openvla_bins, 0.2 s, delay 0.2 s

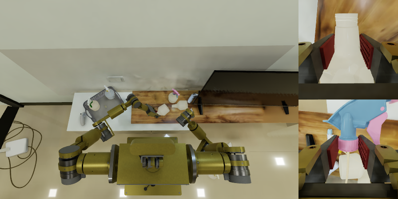R 317 151 1316, 17 20 97, -98 14 15, 30. L 78 133 1406, 49 28 82, -43 -74 51, 36. Camera 1410, -2 -39 -92

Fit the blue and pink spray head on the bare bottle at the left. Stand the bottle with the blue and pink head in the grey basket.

128 128 128 128 128 128 0 154 141 98 82 148 80 0
